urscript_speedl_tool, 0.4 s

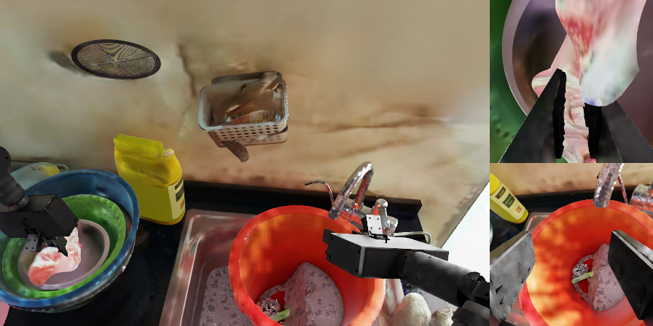R 200 550 394, -29 63 72, 95 27 15, 52. L -388 729 471, 27 96 -3, -95 27 14, 10. Camera 1014, 3 68 73, 100 -4 0

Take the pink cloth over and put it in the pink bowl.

speedl(in_tool([0.000, 0.000, 0.000, 0.00, 0.00, 0.00]), a=5) # right
rq_move(103) # right
speedl(in_tool([-0.004, 0.005, 0.003, 0.01, 0.00, -0.01]), a=5) # left
rq_move(246) # left
